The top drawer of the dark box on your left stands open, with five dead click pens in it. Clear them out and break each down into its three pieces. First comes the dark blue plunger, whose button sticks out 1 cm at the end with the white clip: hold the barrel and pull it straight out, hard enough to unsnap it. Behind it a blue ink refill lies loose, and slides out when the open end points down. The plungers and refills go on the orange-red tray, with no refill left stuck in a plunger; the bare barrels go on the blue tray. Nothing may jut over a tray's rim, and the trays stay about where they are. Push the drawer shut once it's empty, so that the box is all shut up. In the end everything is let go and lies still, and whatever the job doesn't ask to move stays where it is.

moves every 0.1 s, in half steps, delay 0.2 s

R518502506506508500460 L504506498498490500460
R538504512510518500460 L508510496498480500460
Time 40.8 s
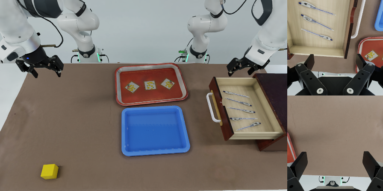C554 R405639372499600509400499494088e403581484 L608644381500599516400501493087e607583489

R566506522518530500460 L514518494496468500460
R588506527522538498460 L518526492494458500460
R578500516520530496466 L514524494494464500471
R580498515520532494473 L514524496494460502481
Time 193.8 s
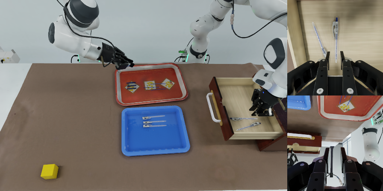C554 R490646400577561519475501597021e406578499 L626672348501600501501499600024e621594467

R508498496 L506532508
R508498498 L508532508
R508498498 L508530508
R508498498 L508530508
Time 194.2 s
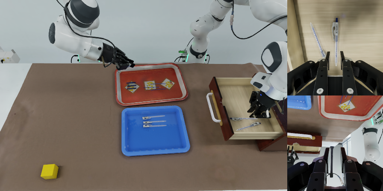C554 R491645399577561520475501597021e407579498 L626676349501600501501499600024e622594467

R508498498 L508528508
R506498498 L508522508
R506498498 L510516508
R504500498 L510512508
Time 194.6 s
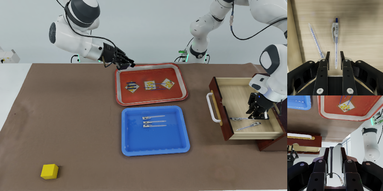C554 R491645399576561520474500597021e407579498 L626679349500600501501499600024e622594467

R504500498 L510510506
L508510506
L508510506
L508510506
L508510506
L508508508
L504504510
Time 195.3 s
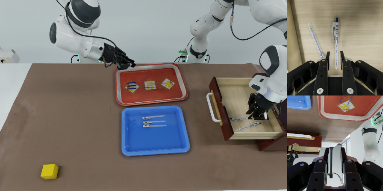C554 R491645399576561521474500597021e407579497 L626680348500600501502499600024e622594467

L500498508
L498494508
L496494508
L496494508
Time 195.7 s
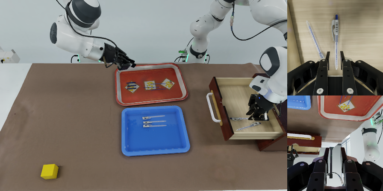C554 R492645399576562521474500596021e407579497 L627681349499600500502500600024e623594467

L496494508
L496492508
L496492508
L498492508
L498492508
L498492508
L500492508
L502494508
L502496506
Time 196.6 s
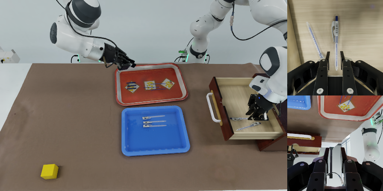C554 R492645399576562521474500596021e407579497 L627681349499600500502500600024e623594467

L502498504
hold
hold
hold
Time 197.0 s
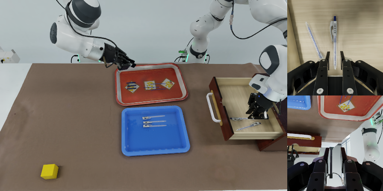C554 R492645399576562521474500596021e407579497 L627680350499600500502500600024e622593468

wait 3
L500510498
L500518496
L500526496
L500528496
L500528496
L498522494
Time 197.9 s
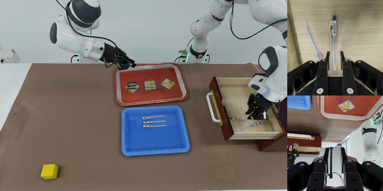C554 R492645399576562521474500596021e407579497 L627682350499600500502500600024e622593468

L498522492
L498522492
L500524490
L500524490
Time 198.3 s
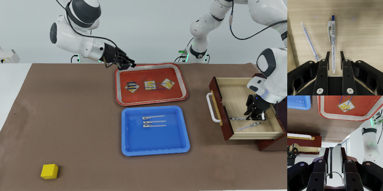C554 R492645399576562521474500596021e407579497 L627684350499600500502500600024e622593468

L500520490
L500516488
L498512488
L498512488
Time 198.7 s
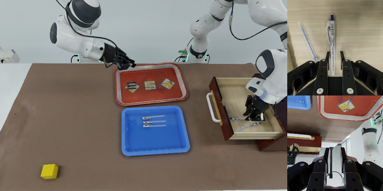C554 R492645399576562521474500596021e407579497 L627686351499600500502500600024e622593468

L498512488
L498512488
L498510486
L500510486
L500510486
L500510486
L500510486
L500510486
L500508488
L500504488
L500504490
L500504490
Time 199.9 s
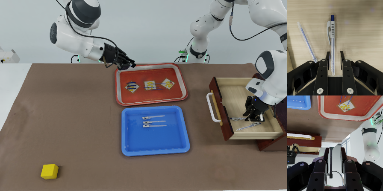C554 R492645399576562521474500596021e407579497 L627687351499600500502500600024e623593468

L500504490
L500504490
L500504490
L500504490
L498504492
L498504494
L498504496
L498504498
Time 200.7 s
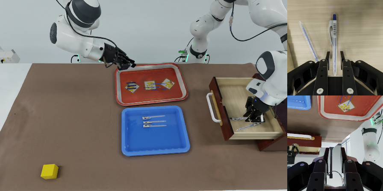C554 R492645399576562521474500596021e407579497 L627687350499600500503500600024e623594467

L498504498
L498504500
L498504500
L498504500
L498504500
L498504500
L498504500
L498504500
L498504500
L498504500
L498504500
L498504500500498500476
L498504500500498500476
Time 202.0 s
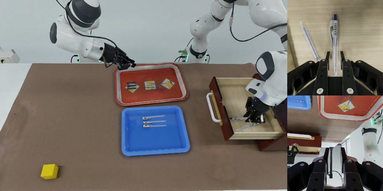C554 R492645399576562521474500596021e407579497 L627687349499600500503500600024e623594467

L498504500500500500476
L498500500500500500491
L498500500500500500491
L498498500500500500491
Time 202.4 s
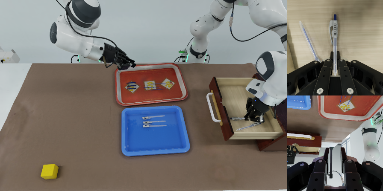C554 R492645399576562521474500596021e407579497 L627687349500600500502500600009e623594467

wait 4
R520498502 L496476500
R542496504 L494452500
R568494506 L494424502
R590490503 L496400506
R590488495 L496398510
R592488489 L496390514500496500491
R594488483 L494386518500492500491
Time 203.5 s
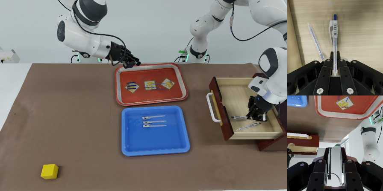C554 R499645402575563522472499596021e408579497 L627680348500600500503500600009e622594466

R594492479 L492384522500490500491
R600492477500502494500 L482384538500486504491
R604492477500502494500 L474386552500482506491
R602492477502502494500 L468392562500482508491
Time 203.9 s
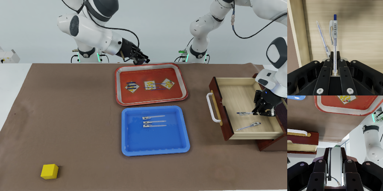C554 R509643404574564521473500596021e410579497 L627668347500600500499500600009e622594467

R602492479502502494500 L459418582498482512491
R598492479502504494500 L455444600498484514491
R598492479500504494500 L455470618498484516491
R580494477500502494500 L469484608500488510491
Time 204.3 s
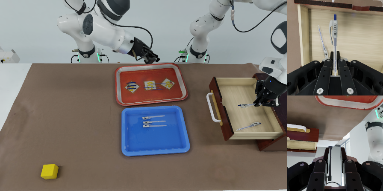C554 R520642405574563522472500596021e412580493 L622656351496600499490500600009e619591471

R580494479 L471490610496488510491
R582494479 L467494610494488512491
R590494479 L463498618492488516491
R578496478 L475496602492492510491
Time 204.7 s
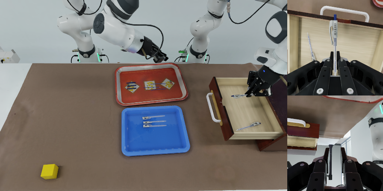C554 R529641405575563521472500596021e415581490 L616654360489599500485498599009e615586479

R580498479 L477496606492494512491
R582498479 L471496608490494516491
R588498479 L465500614488494522491
R576500478 L477500598488494516491
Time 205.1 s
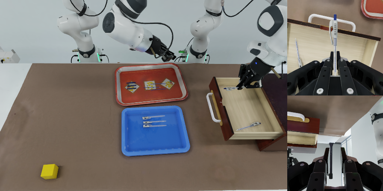C554 R539639406575562522472500596021e418582486 L609655372480598499480497598009e607582492

R580500479 L475500600486494518491
R582500479 L467498604484494522491
R592498481 L459500610484494526491
R578500480 L471498594486494518491
